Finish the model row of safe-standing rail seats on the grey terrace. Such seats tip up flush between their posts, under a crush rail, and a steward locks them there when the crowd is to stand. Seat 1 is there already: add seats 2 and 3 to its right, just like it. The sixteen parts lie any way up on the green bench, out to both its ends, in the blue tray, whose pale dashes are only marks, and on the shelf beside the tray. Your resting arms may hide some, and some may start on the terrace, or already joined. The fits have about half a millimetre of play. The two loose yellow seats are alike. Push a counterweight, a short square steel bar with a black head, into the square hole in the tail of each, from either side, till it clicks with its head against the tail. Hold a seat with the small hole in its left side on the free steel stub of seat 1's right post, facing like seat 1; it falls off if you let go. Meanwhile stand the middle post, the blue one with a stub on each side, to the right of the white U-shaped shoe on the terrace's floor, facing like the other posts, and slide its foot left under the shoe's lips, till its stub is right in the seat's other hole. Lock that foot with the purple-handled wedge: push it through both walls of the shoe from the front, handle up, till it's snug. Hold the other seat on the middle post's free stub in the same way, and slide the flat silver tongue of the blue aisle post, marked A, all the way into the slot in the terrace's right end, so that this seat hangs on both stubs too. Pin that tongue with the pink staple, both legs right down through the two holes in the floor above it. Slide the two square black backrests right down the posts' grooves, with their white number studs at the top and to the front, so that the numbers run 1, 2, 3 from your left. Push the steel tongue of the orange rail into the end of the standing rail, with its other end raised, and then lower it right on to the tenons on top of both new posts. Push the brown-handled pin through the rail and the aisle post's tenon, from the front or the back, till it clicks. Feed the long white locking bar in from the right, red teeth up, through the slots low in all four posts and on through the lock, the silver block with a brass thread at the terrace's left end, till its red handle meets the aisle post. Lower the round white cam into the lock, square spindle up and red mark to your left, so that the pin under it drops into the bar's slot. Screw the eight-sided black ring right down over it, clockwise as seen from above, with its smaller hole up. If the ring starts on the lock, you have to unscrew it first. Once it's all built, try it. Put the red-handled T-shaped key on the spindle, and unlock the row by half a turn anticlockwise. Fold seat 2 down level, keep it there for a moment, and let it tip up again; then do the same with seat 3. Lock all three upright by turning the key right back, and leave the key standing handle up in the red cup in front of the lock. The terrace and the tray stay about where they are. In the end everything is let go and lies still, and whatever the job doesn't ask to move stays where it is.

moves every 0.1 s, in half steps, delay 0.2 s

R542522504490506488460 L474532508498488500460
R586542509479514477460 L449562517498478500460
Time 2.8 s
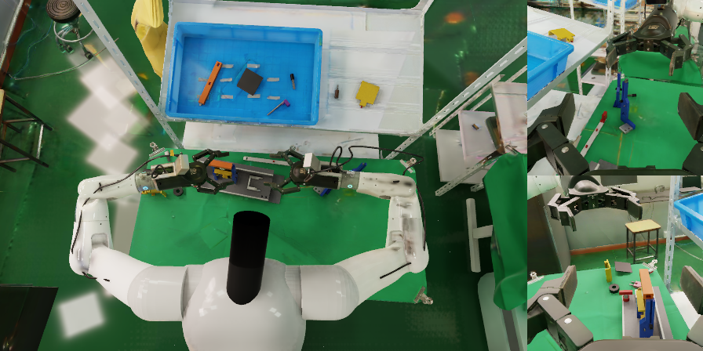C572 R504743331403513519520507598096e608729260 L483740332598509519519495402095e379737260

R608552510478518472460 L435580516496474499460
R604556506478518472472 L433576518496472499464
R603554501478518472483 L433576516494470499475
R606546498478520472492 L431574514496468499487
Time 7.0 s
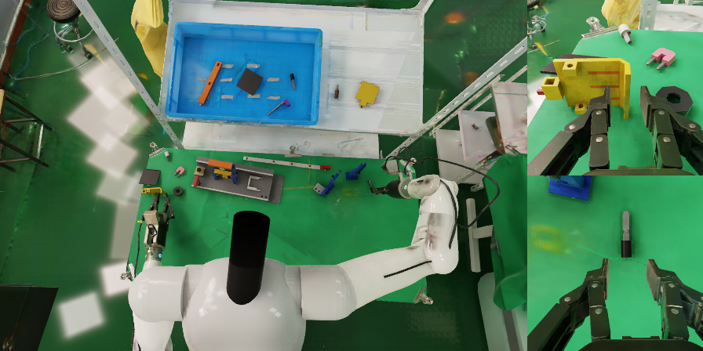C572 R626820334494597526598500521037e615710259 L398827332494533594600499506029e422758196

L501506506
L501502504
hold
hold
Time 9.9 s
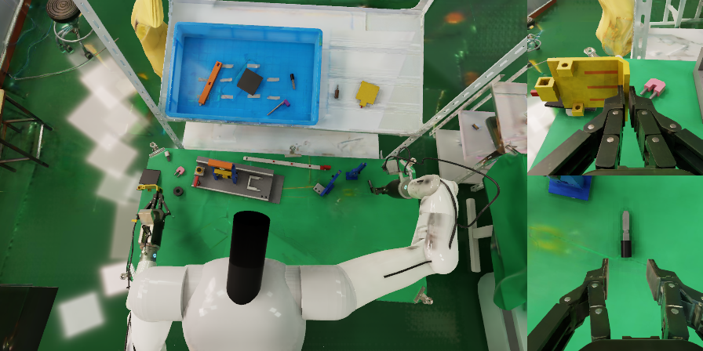C572 R626820334494597526598500521037e615711260 L398814334498525597600498502005e419755194

hold
R499520506498500498500
R499538510499498496500
R495544509
R497538504
R499530504
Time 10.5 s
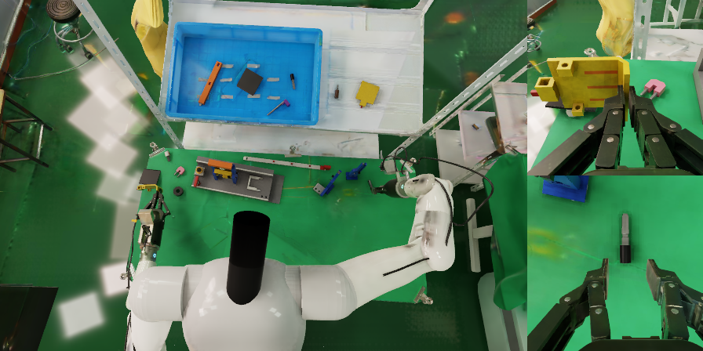C572 R626825335496597525598498522037e614713262 L398814334498525597600499502005e419755194

R497518504
R498514502
R498516502
R498518502
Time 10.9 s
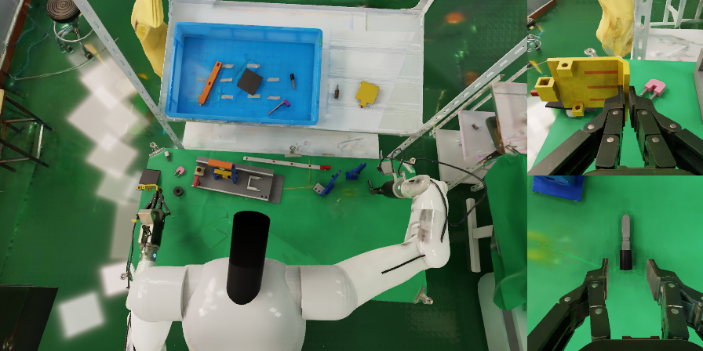C572 R626829336496597525598498522037e613715263 L398814334498525597600499502005e419755194

R496516501
R496516501
R496516501
R498512502
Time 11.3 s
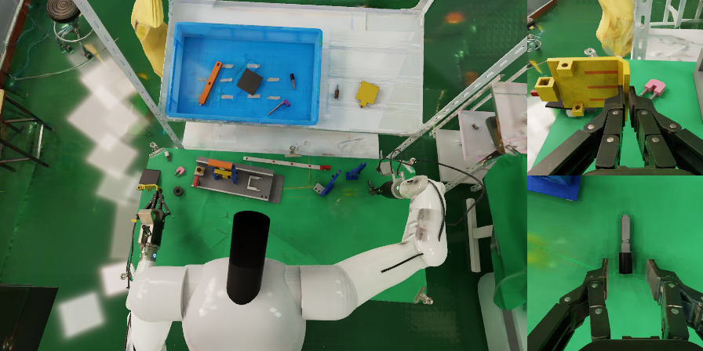C572 R626833336496597525598498522037e612717264 L398814334498525597600499502005e419755194

R498506502
hold
R496500501
R496500501
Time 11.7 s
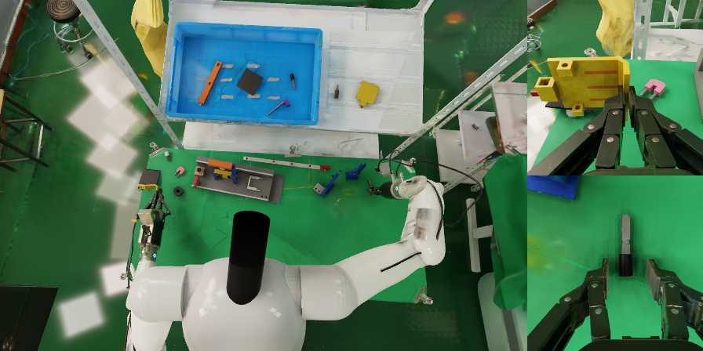C572 R627834336496597525598498522037e612717264 L398814334498525597600499502005e419755194

hold
hold
hold
R500500500498500500463
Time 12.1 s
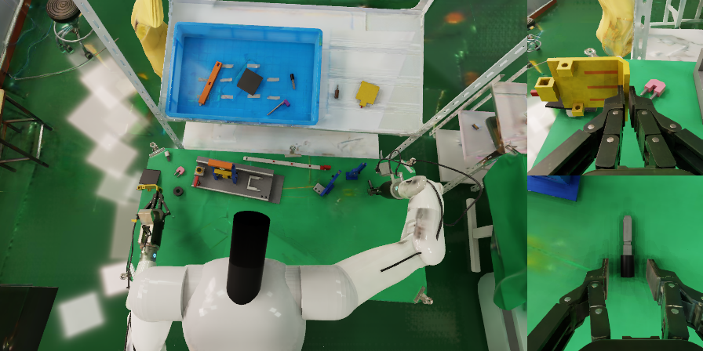C572 R626834336496597525598498522037e612718264 L398814334498525597600499502005e419755194

R500500500498500500463
R500500502500500500475
R500500500500500500487
R500500500500500500487
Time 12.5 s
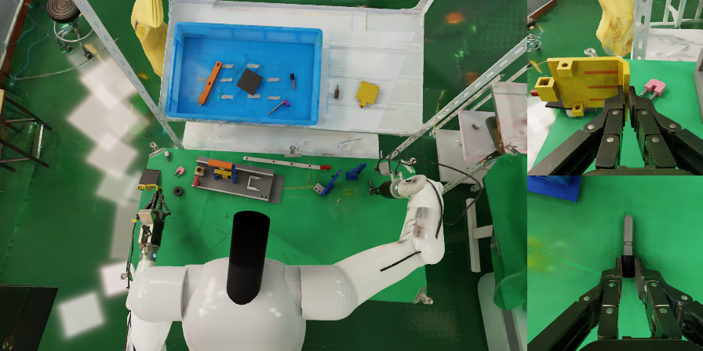C572 R626834336496597524598498522013e611718265 L398814334498525597600499502005e419755194

R500500498500500500487
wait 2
R500494500
R500488500
R502466502
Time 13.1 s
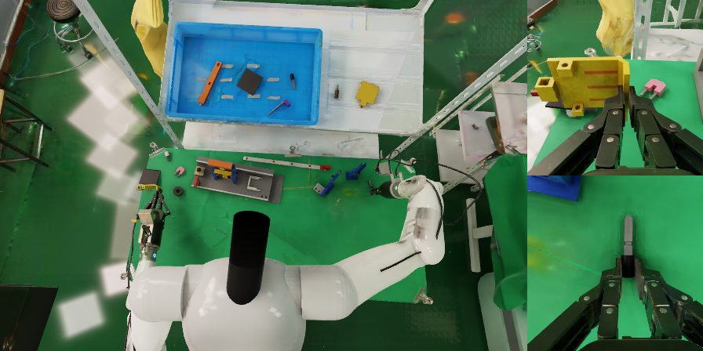C572 R626834336496597524598499521013e612717264 L398814334498525597600499502005e419755194

R502446502
R504438503
R504438501
R504464501
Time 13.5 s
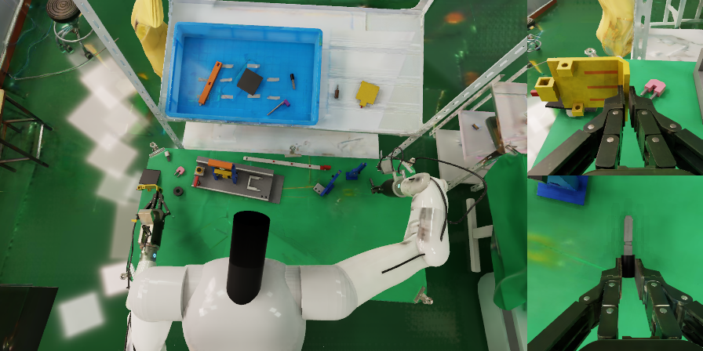C572 R625825336496597524598499521013e613714264 L398814334498525597600499502005e419755194

R502488500
hold
hold
hold
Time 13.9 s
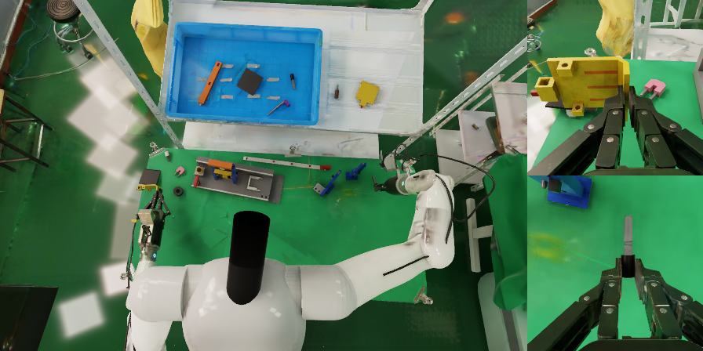C572 R626820336496597525598499522013e614711262 L398814334498525597600499502005e418755194

hold
R489488482501506508490 L543480494506514503496
R475476464504512517490 L586460491510530503496
R468466455505514521490 L609448488512538502496
R466462454505514521490 L605444486514538502496
R466458458505516521490 L603442485514536502496
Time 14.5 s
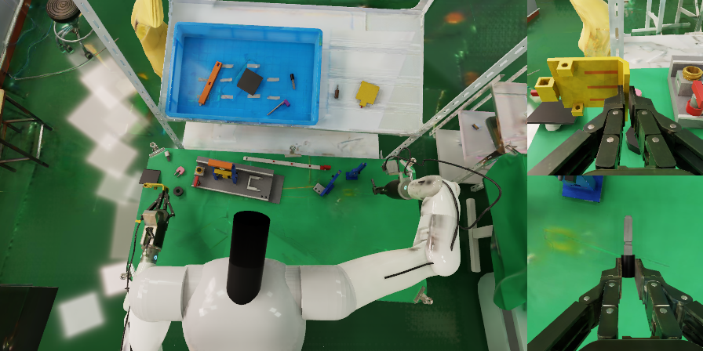C572 R621817330488596527599508515013e616708255 L411806333514519597599501486005e415753194

R464454456503516521490 L603440485514536502496
R462450456501514520490 L605438487516536502496
R462448458497512518490 L605438487518536503496
R460446460496512516490 L605444489518536505496
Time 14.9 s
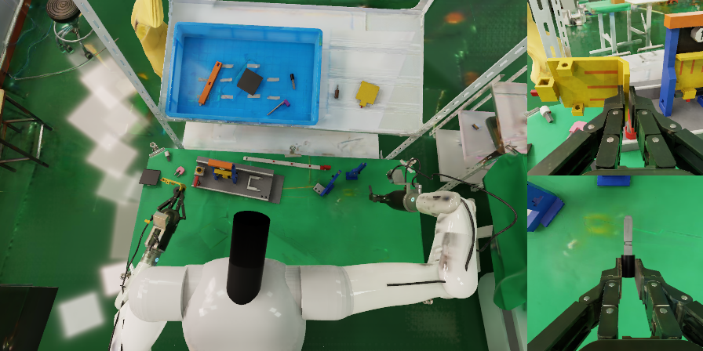C572 R613808321477593530597522505013e619700243 L432794330537510592592505462005e407751196

R457446461494512515490 L605450489516536504496
R457446463492512515490 L601458489517536507496
R454444467492510513490 L599464487517536509496
R449444474490508511490 L593476486516534513496
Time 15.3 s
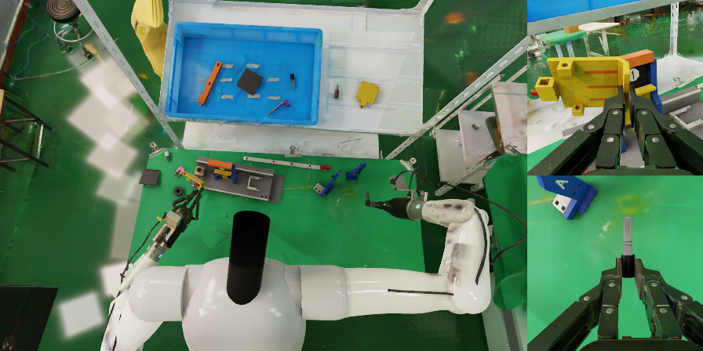C572 R605797312470591527594533494013e620694237 L453783328559501581580514441005e401752203

R447446476486506510490 L591482485518534515496
R444450483485504508490 L585494486518534517496
R439454487485504508490 L579504488517532519496
R432460492489504506490 L571512488517530521496
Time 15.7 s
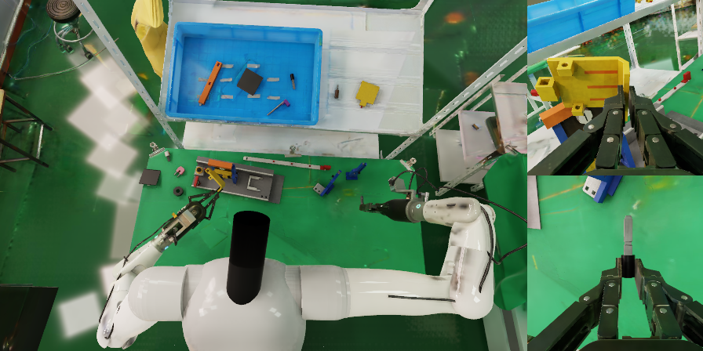C572 R595786306465591520591539483013e620693237 L471780325577499564562529427005e397755214

R460476496490500502490 L542510492508518511496
R458472498485496504490 L537514493508518513496
R441470505477500505490e491440575 L550526489513524520496
R415464512473500504490e483430601 L554532490517528523496
